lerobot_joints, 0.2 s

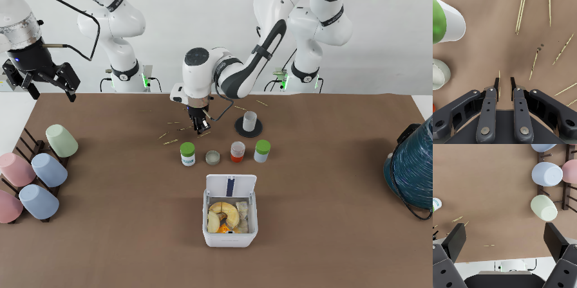R joints 3 -4 -4 -94 0 91 6, 541 -407 372, 1 0 -100, -9 -100 0, 88. L joints -34 20 -23 -115 8 133 1, 363 -69 36, -4 -1 -100, -85 -52 4, 21. Camera 1058 -30 889, -59 3 -81, 1 100 2
{"right_j1.pos": 2.9, "right_j2.pos": -3.7, "right_j3.pos": -3.8, "right_j4.pos": -93.8, "right_j5.pos": -0.2, "right_j6.pos": 91.5, "right_j7.pos": 5.6, "right_grip.pos": 100, "left_j1.pos": -33.6, "left_j2.pos": 20.5, "left_j3.pos": -22.8, "left_j4.pos": -114.5, "left_j5.pos": 7.7, "left_j6.pos": 133.2, "left_j7.pos": 0.7, "left_grip.pos": 24}

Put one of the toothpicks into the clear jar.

{"right_j1.pos": 2.9, "right_j2.pos": -3.7, "right_j3.pos": -3.8, "right_j4.pos": -93.8, "right_j5.pos": -0.2, "right_j6.pos": 91.5, "right_j7.pos": 5.6, "right_grip.pos": 100, "left_j1.pos": -34.4, "left_j2.pos": 21.3, "left_j3.pos": -22.0, "left_j4.pos": -114.7, "left_j5.pos": 11.1, "left_j6.pos": 135.0, "left_j7.pos": 0.8, "left_grip.pos": 23}
